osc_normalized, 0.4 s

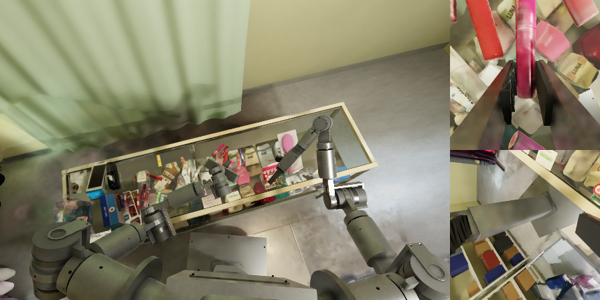R 400 -165 227, -55 45 -70, 54 -45 -71, 96. L 482 50 18, 31 -15 -94, -44 -90 0, 15. Camera 79 51 1272, 38 1 -92, 7 -100 2

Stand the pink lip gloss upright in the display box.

[0.000, 0.000, 0.000, 0.000, 0.000, 0.000, -1.00, -0.001, 0.003, 0.060, -0.004, 0.003, 0.000, 0.78]
